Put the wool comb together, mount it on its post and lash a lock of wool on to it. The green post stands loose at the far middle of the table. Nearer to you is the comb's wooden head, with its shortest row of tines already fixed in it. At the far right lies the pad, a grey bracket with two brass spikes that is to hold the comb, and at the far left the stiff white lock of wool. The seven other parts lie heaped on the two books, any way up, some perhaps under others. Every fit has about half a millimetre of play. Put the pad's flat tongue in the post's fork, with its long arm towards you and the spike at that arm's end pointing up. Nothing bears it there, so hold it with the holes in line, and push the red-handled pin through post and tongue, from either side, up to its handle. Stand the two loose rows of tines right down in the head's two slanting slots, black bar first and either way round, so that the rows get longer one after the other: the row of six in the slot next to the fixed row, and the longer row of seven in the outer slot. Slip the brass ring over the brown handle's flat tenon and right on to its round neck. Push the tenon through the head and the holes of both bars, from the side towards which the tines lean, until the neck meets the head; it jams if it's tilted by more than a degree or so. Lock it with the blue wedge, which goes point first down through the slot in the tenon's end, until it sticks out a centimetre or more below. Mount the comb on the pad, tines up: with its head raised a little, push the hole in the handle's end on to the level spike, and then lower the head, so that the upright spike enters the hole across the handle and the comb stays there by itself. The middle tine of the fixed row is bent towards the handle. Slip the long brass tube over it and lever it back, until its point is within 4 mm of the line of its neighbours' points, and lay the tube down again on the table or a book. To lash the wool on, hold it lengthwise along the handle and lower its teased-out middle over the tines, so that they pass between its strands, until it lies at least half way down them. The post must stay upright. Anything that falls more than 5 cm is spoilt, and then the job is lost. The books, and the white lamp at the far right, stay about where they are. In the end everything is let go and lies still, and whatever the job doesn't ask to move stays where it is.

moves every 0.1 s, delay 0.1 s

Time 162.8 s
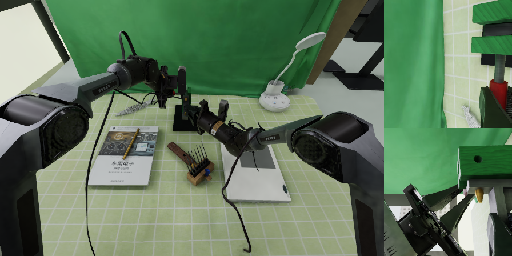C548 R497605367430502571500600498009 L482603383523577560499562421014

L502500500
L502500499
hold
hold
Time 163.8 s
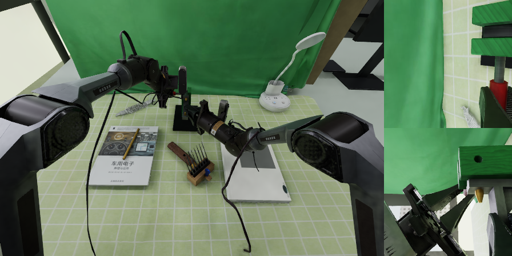C548 R497605367430502571501600498009 L482603383523577560500561421014

L502500500
L502500500
L502501500
L502501500
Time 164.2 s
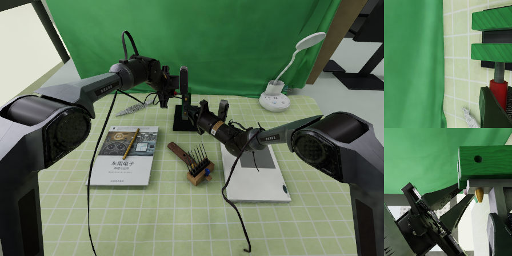C548 R497605367430502571500600498009 L483602383523577560499562421014

R500500500500499500514 L501500500
R500500500500499500505 L501500500
R500501499 L500501500
R501502499 L500501500
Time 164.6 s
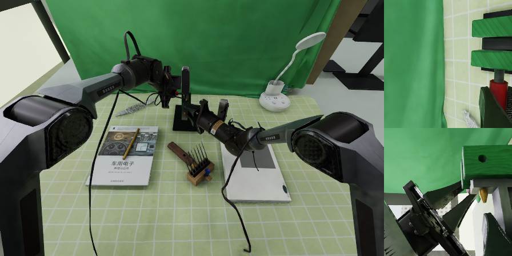C548 R496605367429501571500600499015 L485602383523577560499562422014

R501500500 L500501500
L501501500
L503501500
L506501500
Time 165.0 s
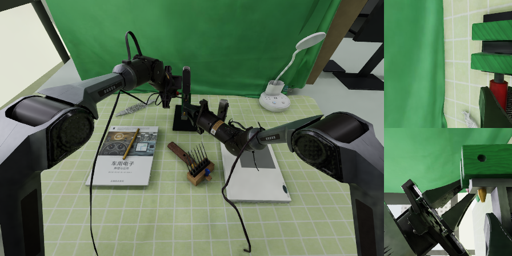C548 R496605367429501570500600498014 L485602383523577560499562422014

L504501500
L504501500
L502501500
L502501500
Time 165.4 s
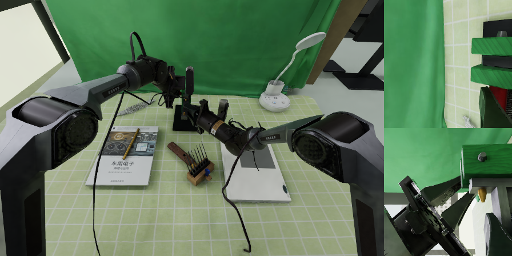C548 R496605367429501570500600498014 L488602383523577560499562422014

L502501500
hold
hold
hold
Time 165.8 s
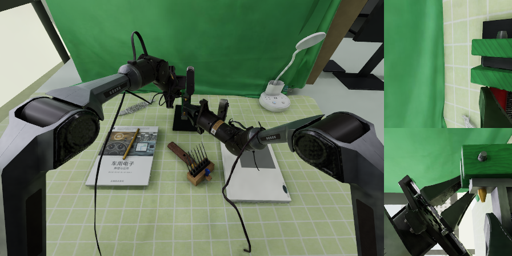C548 R496605367429502570500600498014 L488602383522577560499562421014

hold
hold
hold
hold
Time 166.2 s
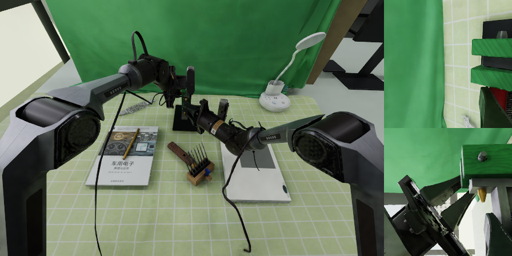C548 R497605367429502570500600498014 L488602383522577560499562421014

hold
R500500499500500500514 L500501500500500500514
R500500499500501500514 L500501500500500500509
R500501500500500500507
R500504499 L496498502
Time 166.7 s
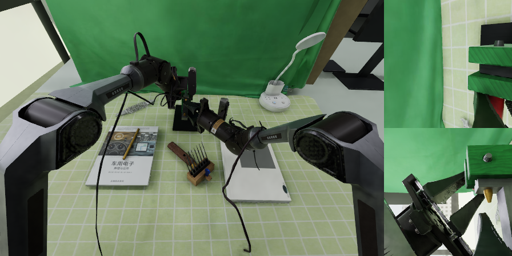C548 R496603368429501570500600499028 L489603383522577559499561421023

R500504499 L496498501
R500504499 L497498501
R500504499 L497499501
R500504499 L497499501
R500504500 L497499501
R500503500 L497499501
R500503500 L498499501
R500502500
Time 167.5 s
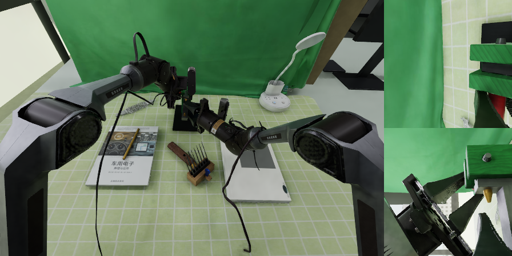C548 R497604367429501570500600499028 L489603383522577560499561421023

hold
hold
hold
L500499500500500500477
L500500500500500500476
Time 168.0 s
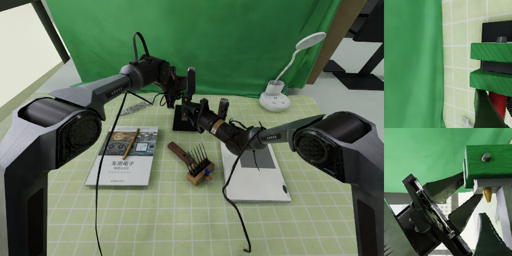C548 R496604367429501570500600499028 L489603384522577560499562421013

L500500499500500500487
L500500499500500499487
L500500499500500499487
hold
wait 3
